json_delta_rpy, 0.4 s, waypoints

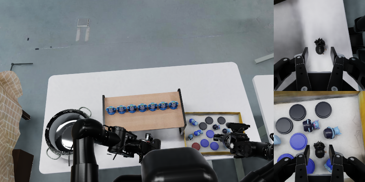R 344 -373 49, 41 -4 -91, -10 -100 1, 43. L 277 -4 47, 16 -36 -92, -97 10 -21, 52. Camera 10 48 1278, 44 3 -90, 1 -100 -2

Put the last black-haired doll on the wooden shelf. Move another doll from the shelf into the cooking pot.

{"right": {"position": {"x": -3.7, "y": 1.4, "z": -22.0}, "rotation": {"roll": 0.1, "pitch": 0.7, "yaw": 0.3}, "grip": 0.14}, "left": {"position": {"x": 2.7, "y": -11.4, "z": -19.7}, "rotation": {"roll": 0.3, "pitch": 0.5, "yaw": 0.6}, "grip": 0.13}}
